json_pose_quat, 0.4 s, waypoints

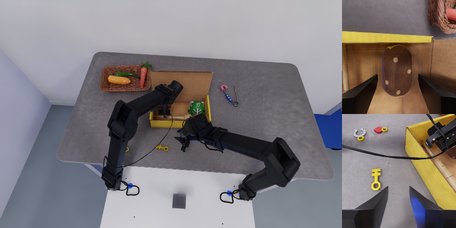R 234 23 83, 24 70 -67, 94 -34 -2, 35. L 430 111 63, 45 18 -88, 89 5 46, 66. Camera -160 45 957, 50 2 -86, 7 -100 2
{"right": {"position": [0.234, 0.023, 0.083], "rotation": [0.242, -0.751, -0.519, -0.328], "gripper": 0.035}, "left": {"position": [0.430, 0.111, 0.063], "rotation": [0.107, 0.652, 0.716, 0.225], "gripper": 0.066}}

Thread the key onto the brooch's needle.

{"right": {"position": [0.279, -0.036, 0.117], "rotation": [0.214, -0.809, -0.466, -0.287]}, "left": {"position": [0.401, 0.113, 0.126], "rotation": [0.094, 0.679, 0.694, 0.220], "gripper": 0.067}}
